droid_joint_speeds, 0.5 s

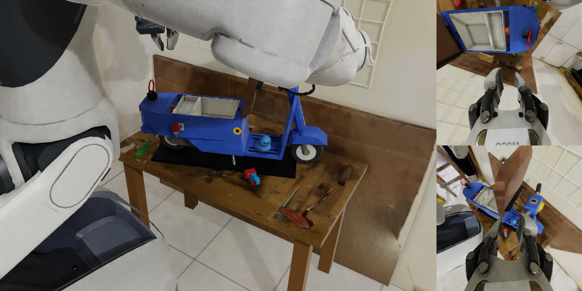R joints -20 -13 -6 -97 -30 -40 -1, 433 -214 332, 35 82 -45, 92 -39 0, 29. L joints -30 -69 56 -112 56 -29 -9, 361 124 306, 9 -11 -99, -60 78 -15, 24. Camera -219 -780 684, 54 64 -55, 76 -65 0

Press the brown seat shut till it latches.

[-0.12, -0.29, 0.23, 0.20, 0.11, 0.01, 0.21, 0.76, -0.18, 0.51, 0.24, -0.36, 0.46, 0.25, 0.00, 0.81]
